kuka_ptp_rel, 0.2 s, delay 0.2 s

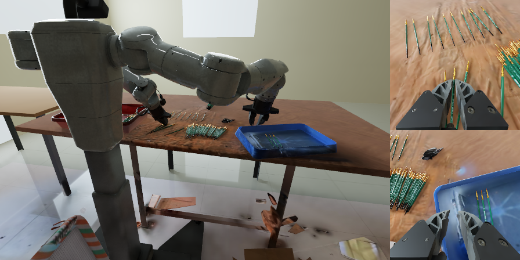R joints -157 -33 158 -88 31 47 58, 221 -614 86, 40 8 -91, 3 -100 -7, 21. L joints 3 -93 29 -102 -139 -15 68, 336 -145 11, 50 -18 -85, -32 -95 1, 4. Camera -618 -468 416, 90 14 -40, 16 -99 0

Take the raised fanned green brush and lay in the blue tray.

R: PTP_REL {A1 0.18, A2 0.63, A3 -1.98, A4 -2.00, A5 13.09, A6 4.24, A7 -5.43}
R: GRIP(22.1)
L: PTP_REL {A1 -1.11, A2 1.69, A3 -1.97, A4 -1.54, A5 -0.60, A6 0.19, A7 -1.05}
L: GRIP(0.0)
